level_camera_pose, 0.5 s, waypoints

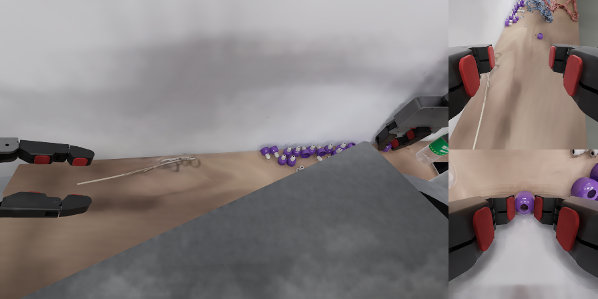R 687 760 514, 0 99 10, -100 0 1, 42. L -342 469 222, 76 61 21, 24 4 -97, 106. Base. Head -25 55. Camera 778, -1 84 55, 100 1 0
R672690378500599510400500501042 L414617306576561521524504403106 B500500500 E500500

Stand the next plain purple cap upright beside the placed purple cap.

R671691378500599510400500502018 L414617306576561522525504403106 E500499
